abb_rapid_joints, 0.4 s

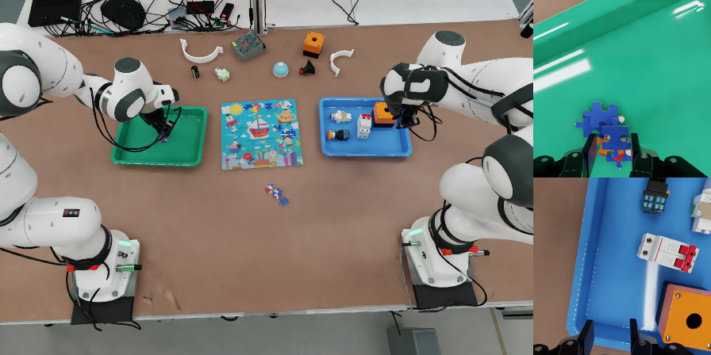R joints -36 -24 52 -157 30 137 -107, 370 -449 152, 0 0 -100, 99 14 0, 36. L joints 1 17 -16 -143 17 159 -3, 447 389 32, 0 1 -100, -46 -89 -1, 35. Camera -233 9 1076, 41 0 -91, -4 -100 -1
T_ROB_R: MoveAbsJ [-36.4,-24.1,52.1,-157.1,29.7,137.4,-107.1], vmax, fine, tool0;
T_ROB_R: g_MoveTo 36.0;
T_ROB_L: MoveAbsJ [0.5,17.5,-16.4,-142.6,16.9,158.6,-3.3], vmax, fine, tool0;
T_ROB_L: g_MoveTo 34.7;

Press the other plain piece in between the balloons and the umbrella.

T_ROB_R: g_MoveTo 36.3;
T_ROB_L: MoveAbsJ [0.7,18.1,-16.5,-142.3,16.1,158.7,-2.8], vmax, fine, tool0;
T_ROB_L: g_MoveTo 33.9;
